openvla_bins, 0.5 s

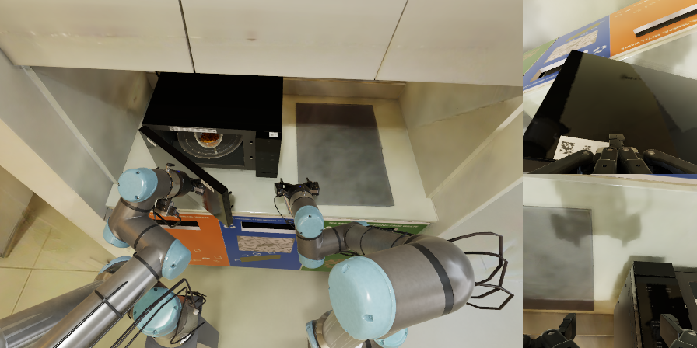R 118 24 1074, -4 -36 93, -100 2 -3, 88. L -206 29 952, 23 2 97, -90 -37 22, 0. Camera 1095, 2 -54 -84

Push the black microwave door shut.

128 128 128 128 128 128 255 174 70 166 128 107 98 0
